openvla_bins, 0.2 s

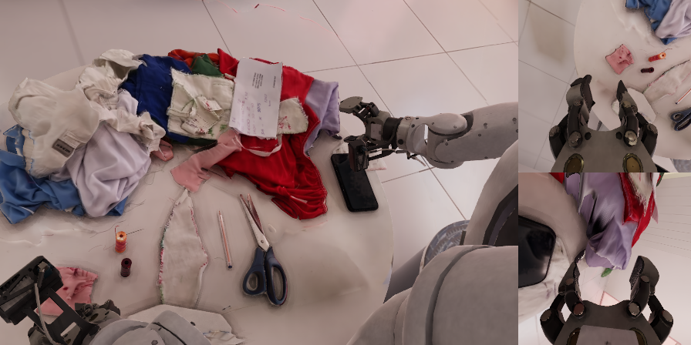R 204 -124 1076, -78 -23 59, -20 -80 -57, 95. L -257 202 589, -67 6 74, 58 -58 57, 41. Camera 822, 28 -51 -81

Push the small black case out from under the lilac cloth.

126 126 128 130 125 114 212 128 128 128 128 128 128 89
